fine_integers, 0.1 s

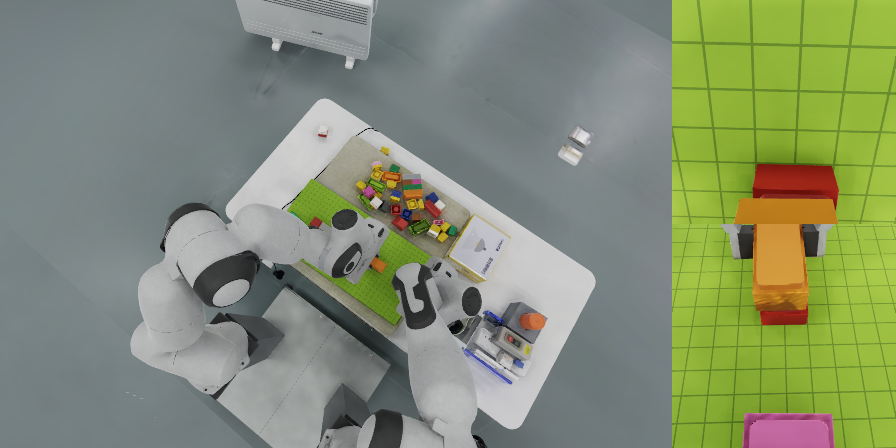R 499 -98 114, -1 41 -91, 100 3 0, 31. L 490 39 88, 3 -40 -91, 100 7 0, 31. Camera 257 8 1267, 21 16 -96, 61 -79 0
49945,-9772,11370,-19600,-20147,-4248,3079,49045,3942,8786,19127,20600,-4068,3126

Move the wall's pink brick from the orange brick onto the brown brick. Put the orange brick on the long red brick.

50050,-9709,10888,-19004,-20631,-3988,0,49440,3894,8470,19675,20043,-4072,0
